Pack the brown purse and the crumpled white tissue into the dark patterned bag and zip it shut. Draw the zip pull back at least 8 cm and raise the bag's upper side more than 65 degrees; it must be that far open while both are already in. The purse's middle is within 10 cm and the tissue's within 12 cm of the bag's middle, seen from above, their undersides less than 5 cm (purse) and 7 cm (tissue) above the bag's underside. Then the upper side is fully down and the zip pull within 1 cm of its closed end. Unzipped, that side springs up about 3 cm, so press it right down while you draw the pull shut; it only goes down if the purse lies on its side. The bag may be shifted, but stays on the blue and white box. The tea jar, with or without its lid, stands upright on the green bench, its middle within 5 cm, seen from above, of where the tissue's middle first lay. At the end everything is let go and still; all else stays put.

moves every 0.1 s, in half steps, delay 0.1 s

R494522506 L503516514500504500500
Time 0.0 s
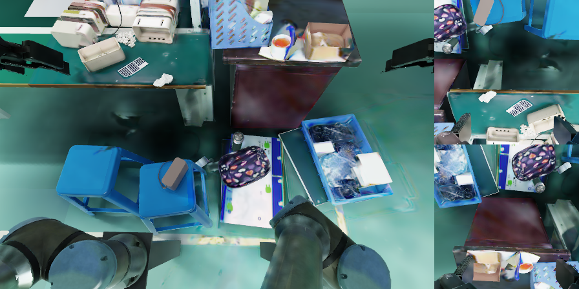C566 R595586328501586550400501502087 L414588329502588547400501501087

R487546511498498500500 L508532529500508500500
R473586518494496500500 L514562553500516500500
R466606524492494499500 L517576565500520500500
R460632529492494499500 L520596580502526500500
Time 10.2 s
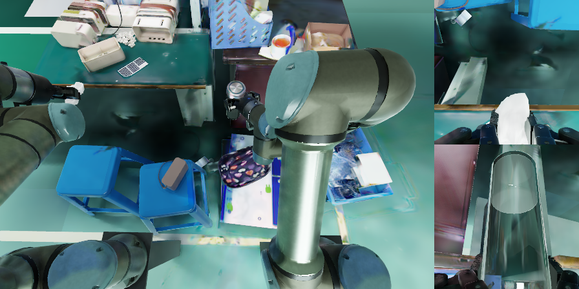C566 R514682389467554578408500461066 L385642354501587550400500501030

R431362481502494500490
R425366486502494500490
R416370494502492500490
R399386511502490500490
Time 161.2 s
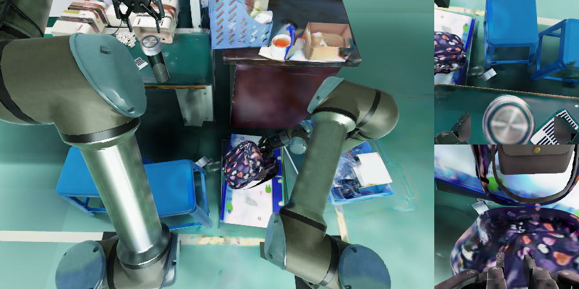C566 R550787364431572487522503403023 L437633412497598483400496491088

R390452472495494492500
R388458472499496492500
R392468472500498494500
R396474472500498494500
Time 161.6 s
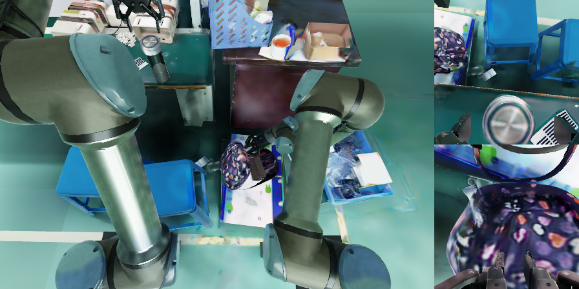C566 R530779359436575483525500403023 L437633412497598483400496491088

R406484475
R410488475500500496500
R431494481
R445496484500500496500
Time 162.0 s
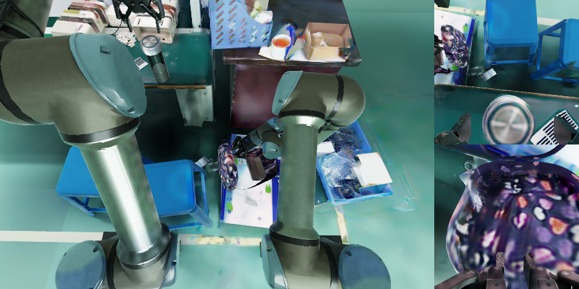C566 R514777355437576483525500403023 L437633412497598483400496491088

R472496494
R486498495
hold
hold
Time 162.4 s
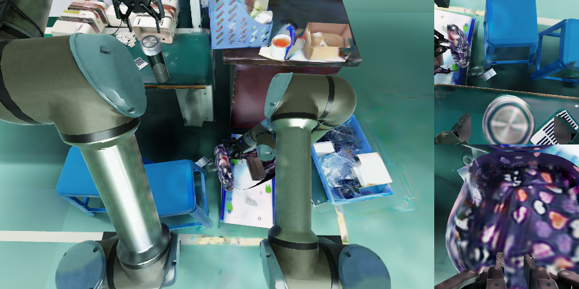C566 R511777354438577483525500403023 L437633412497598483400496491088

hold
R512482501
R522466506
R550448508502502494540
R568446509503504488540
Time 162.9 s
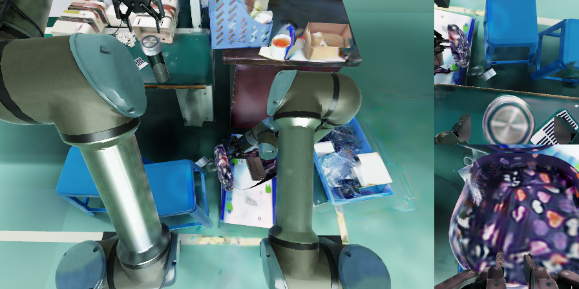C566 R514772355439577484525500403024 L437633412497598483400496491088

R598484501506508468539
R614526498508512452527
R625560489510516441515
R623562487510516441500
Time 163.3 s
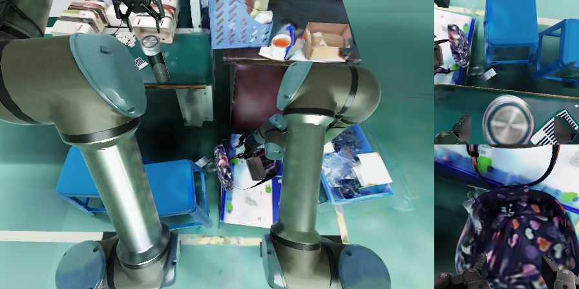C566 R534773355460591491519499402063 L437633412497598483400496491088

R607558484508514448500
R593552487507512454500
R565538491504508468500
R547528491504506476500
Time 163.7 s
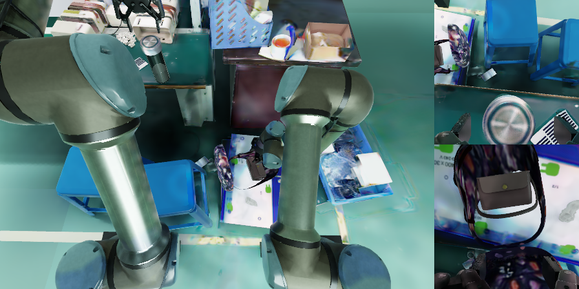C566 R551782353489599499511500401063 L437633412497598483400496491088

R521514494501504490500
R508508497
R498504496
R500504496
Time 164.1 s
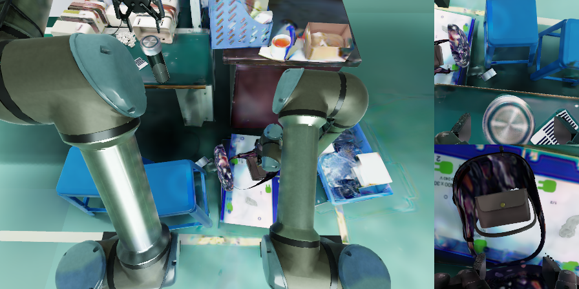C566 R554783353493600500509500400063 L437633412497598483400496491088

R500504496
R500504496
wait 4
R499512482500504500500
R501526464500506500500
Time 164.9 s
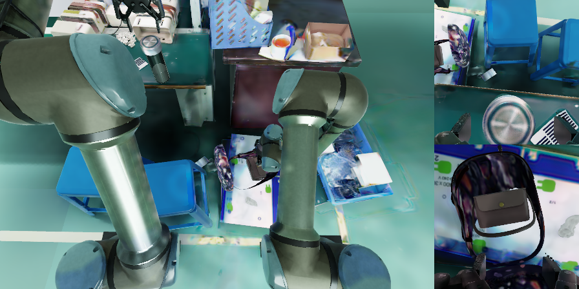C566 R554784352493600500508500400063 L437633412497598483400496491088

R501548432500514502500
R502562414500518504500
R502576394500524504500
R502580386500524504500
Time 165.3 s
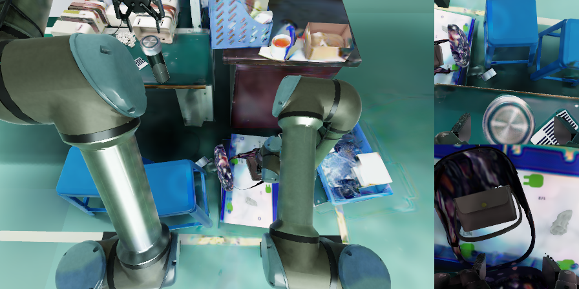C566 R555794338491600501498500400063 L437633412497598483400496491088

R503584382500526504500
R505584382500524504500
R504588392500524504500
R503592400500522504500
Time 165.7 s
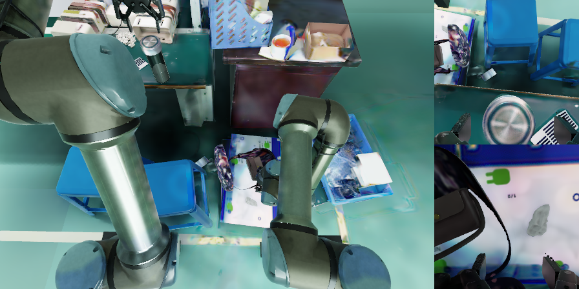C566 R555810317489599502483500402063 L437633412497598483400496491088

R501600428500520504500
R500604444500516502500
R498600468502512502500
R500596474502510502500
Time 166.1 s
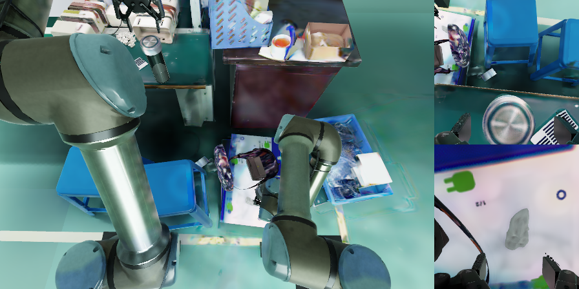C566 R555828305488599503472500404063 L437633412497598483400496491088

R501574486500508502500
R501556488500506500500
R498526494
R500512496
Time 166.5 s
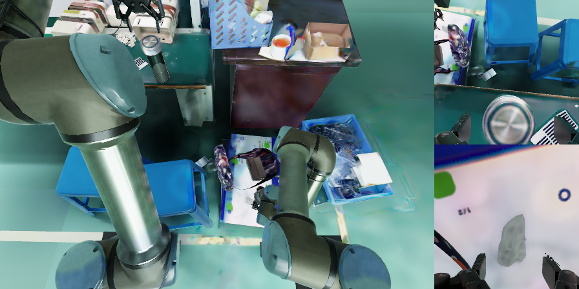C566 R555839303487599505468500405063 L437633412497598483400496491088

hold
hold
R498524502
R496546504
R492568503
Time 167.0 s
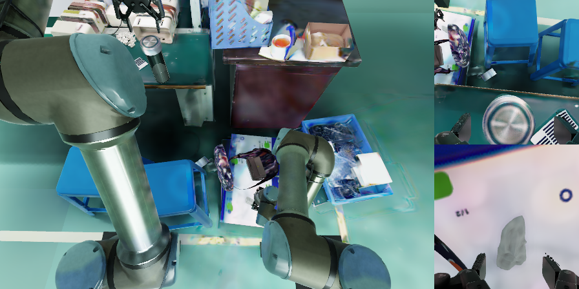C566 R555843303487599505468500405063 L437633412497598483400496491088

R492570503
R492562501
R494552502
R494540500
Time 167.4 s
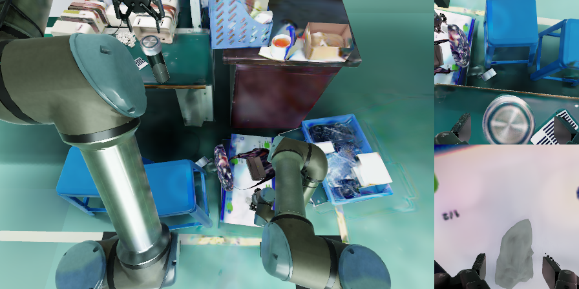C566 R554854304487599505468500405063 L437633412497598483400496491088

R496534502
R496520500500500500460
R498512500500500500460
R498504498500500500460
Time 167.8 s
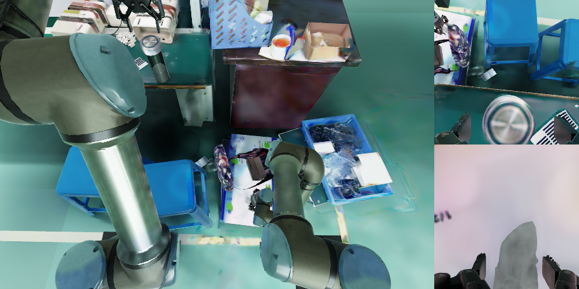C566 R553859304487599505468500405048 L437633412497598483400496491088

R500502500500500500460
R500500500498500500464
R500500500498500500464
R500500500500500500464
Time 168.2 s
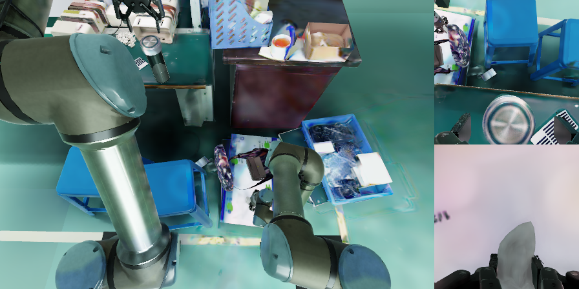C566 R553859304487599504468500405036 L437633412497598483400496491088

hold
hold
hold
hold
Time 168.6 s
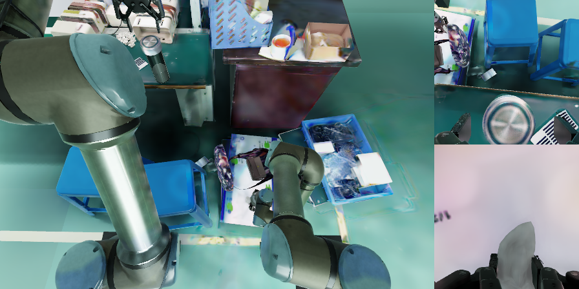C566 R553859304487599505468500405036 L437633412497598483400496491088

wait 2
R500478500
R500454500
R500420502
R502406506
R494398522500496500490
